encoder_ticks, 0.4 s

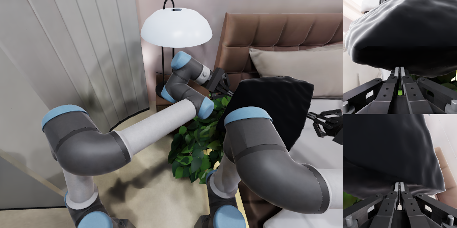R joints -273 -92 93 -45 -27 -201, 331 -635 679, 91 28 -32, 40 -37 84, 1. L joints -230 -73 81 -145 -124 82, 463 -315 701, -4 -83 -56, -56 49 -67, 1. Camera -105 -23 1187, 68 -3 -73, -4 -100 0
-1063,1001,3103,1542,1737,-244,1,-573,1219,2964,399,633,2978,1

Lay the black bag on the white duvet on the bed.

-1099,1021,3073,1591,1722,-289,0,-603,1238,2946,387,623,2968,0
